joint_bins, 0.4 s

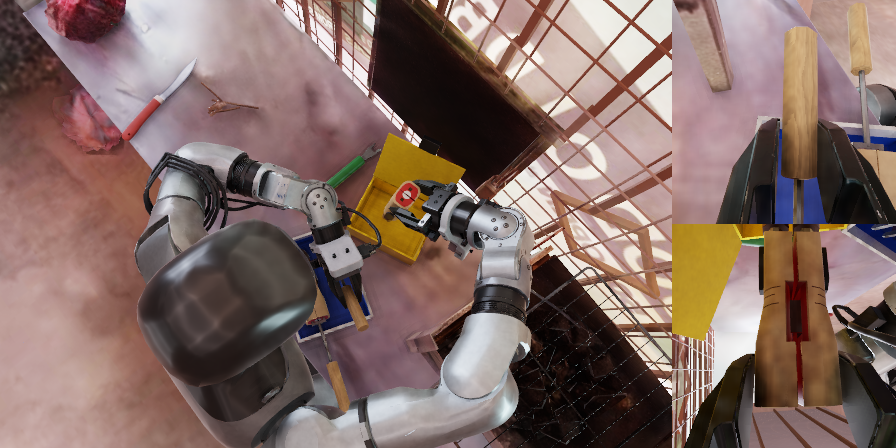R joints -120 -44 117 25 -92 10 -60, 304 29 181, -18 75 -63, -97 -22 1, 42. L joints -46 53 -46 -28 -37 28 -53, 156 -30 86, -29 -84 -46, -95 31 4, 18. Camera 89 -77 867, 16 20 -97, 78 -63 0

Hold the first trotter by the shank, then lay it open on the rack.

128 128 129 128 128 128 128 0 134 117 124 138 145 126 122 0
